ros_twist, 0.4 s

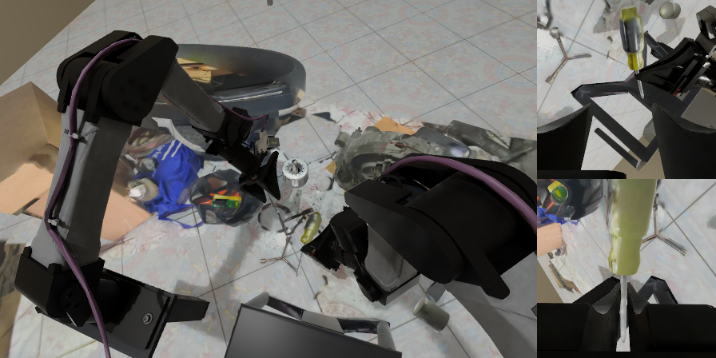R 224 23 177, 30 62 -72, -21 -70 -69, 6. L 321 144 242, -13 -72 -69, -1 -69 72, 64. Camera 83 -15 821, 43 27 -86, 29 -94 -15

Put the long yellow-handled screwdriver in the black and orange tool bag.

right_twist: {linear: {x: 0.001, y: 0.001, z: 0.003}, angular: {x: 0.01, y: -0.01, z: -0.01}}
right_gripper: {position: 0.000}
left_twist: {linear: {x: -0.006, y: -0.037, z: -0.017}, angular: {x: -0.02, y: 0.06, z: 0.09}}
left_gripper: {position: 0.064}
